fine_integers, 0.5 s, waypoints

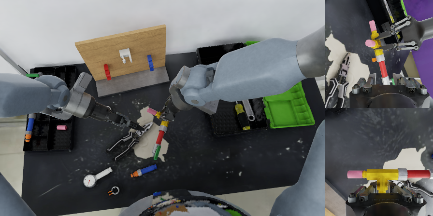R 384 -16 98, 7 33 -94, -90 42 8, 24. L 334 66 147, -29 -76 -58, -41 -45 79, 39. Camera 111 15 940, 34 -4 -94, -12 -99 0
38389,-1625,9815,-15339,24382,3523,2395,33411,6581,14671,20971,-6333,-780,3913

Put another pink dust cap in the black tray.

37834,-1386,9845,-15975,23862,2594,0,35509,6244,14931,20255,-10647,1191,3960
